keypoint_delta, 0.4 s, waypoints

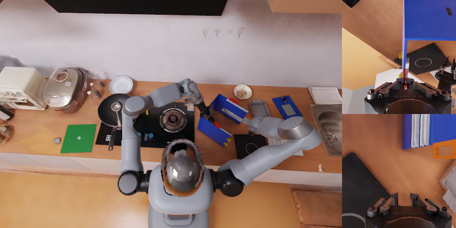R 564 1239 553, 25 92 31, 58 -40 71, 24. L 254 1049 520, 59 64 -49, 64 0 77, 6. Camera 1257, -2 87 49, 100 2 0

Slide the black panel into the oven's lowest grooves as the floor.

R500514500496502497501498504 L500500500497500495504500504
